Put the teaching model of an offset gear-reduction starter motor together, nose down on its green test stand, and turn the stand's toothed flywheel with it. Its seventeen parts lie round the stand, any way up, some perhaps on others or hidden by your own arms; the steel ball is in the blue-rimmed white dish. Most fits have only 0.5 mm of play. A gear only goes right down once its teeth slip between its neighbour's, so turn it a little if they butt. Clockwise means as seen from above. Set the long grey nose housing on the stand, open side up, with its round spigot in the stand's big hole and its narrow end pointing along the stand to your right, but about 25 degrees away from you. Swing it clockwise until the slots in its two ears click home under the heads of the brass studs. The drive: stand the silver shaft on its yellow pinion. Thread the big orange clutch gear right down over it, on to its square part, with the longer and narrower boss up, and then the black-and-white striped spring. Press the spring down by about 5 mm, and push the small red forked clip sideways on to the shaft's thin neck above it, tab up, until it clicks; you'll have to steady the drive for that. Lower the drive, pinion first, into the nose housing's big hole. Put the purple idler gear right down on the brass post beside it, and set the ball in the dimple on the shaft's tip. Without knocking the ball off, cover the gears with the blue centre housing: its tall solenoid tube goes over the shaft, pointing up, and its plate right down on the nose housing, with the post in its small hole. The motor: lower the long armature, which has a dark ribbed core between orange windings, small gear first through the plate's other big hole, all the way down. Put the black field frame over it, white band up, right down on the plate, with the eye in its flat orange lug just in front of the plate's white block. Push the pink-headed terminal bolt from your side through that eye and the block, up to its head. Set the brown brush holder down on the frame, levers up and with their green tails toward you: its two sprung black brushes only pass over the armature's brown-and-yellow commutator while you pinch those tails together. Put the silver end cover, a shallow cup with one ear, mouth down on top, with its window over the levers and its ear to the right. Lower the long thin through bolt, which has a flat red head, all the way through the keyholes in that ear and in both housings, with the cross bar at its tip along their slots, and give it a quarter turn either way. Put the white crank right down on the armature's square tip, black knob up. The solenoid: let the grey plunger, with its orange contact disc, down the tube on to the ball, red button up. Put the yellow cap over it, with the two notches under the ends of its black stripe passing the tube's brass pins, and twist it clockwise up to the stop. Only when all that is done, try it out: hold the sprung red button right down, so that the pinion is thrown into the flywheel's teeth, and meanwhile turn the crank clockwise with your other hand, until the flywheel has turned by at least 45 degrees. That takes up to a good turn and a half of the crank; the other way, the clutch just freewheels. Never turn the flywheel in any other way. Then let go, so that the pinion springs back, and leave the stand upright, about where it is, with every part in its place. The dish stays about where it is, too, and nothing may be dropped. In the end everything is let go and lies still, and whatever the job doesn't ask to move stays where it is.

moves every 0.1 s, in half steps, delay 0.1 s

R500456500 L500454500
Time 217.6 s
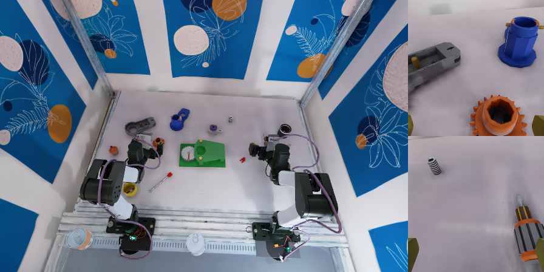C557 R577727389484543589598515510093 L439728391511538592599504486093

R500410500 L498410500
R498366494500500498500 L502364494500500500500
R498340492500500496500 L506344492498500500500
R496366462484500495500 L506372462480500501500
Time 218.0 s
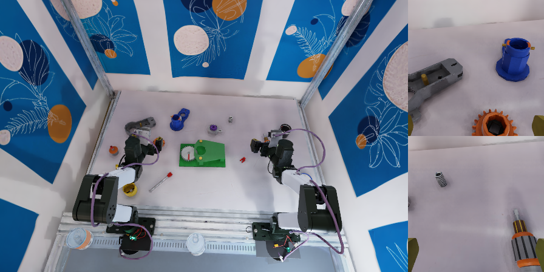C557 R577713389484541590598514511093 L439713391512535593599504486093

R493400434468500491500 L503408434462498502500
R490424410457500486500 L506430410450498502500
R491430396453500482500 L509438395444498503500
R495432388451500480500 L509440387442496503500
